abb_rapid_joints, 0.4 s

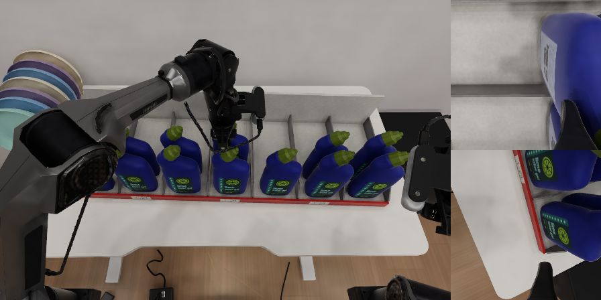R joints -18 48 -42 10 66 -97, 176 -326 309, 36 0 -93, 90 -25 35, 60. L joints -40 126 -109 -2 72 51, 352 -6 201, 1 -9 -100, -100 2 -1, 34. Camera 1 4 725, 51 -1 -86, -1 -100 1
T_ROB_R: MoveAbsJ [-18.0,47.7,-41.9,9.6,66.4,-96.6], vmax, fine, tool0;
T_ROB_R: g_MoveTo 59.6;
T_ROB_L: MoveAbsJ [-40.5,126.2,-109.3,-2.2,72.3,50.9], vmax, fine, tool0;
T_ROB_L: g_MoveTo 34.5;

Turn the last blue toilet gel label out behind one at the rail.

T_ROB_R: g_MoveTo 60.0;
T_ROB_L: MoveAbsJ [-40.6,127.2,-109.0,-3.0,73.0,51.0], vmax, fine, tool0;
T_ROB_L: g_MoveTo 0.0;
